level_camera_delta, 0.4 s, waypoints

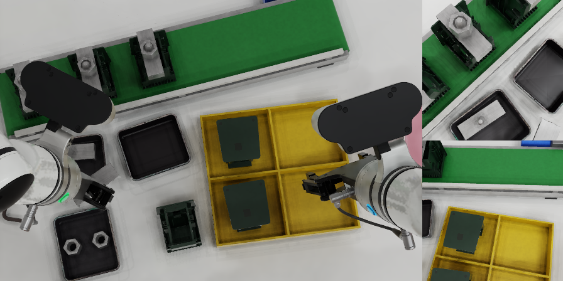R 155 813 164, -11 95 31, 94 0 35, 61. L -154 859 154, 7 99 13, 88 0 -48, 9. Camera 950, 0 97 24, 100 0 0

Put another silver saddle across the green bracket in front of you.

R500500500500500500501 L552490460499449500491
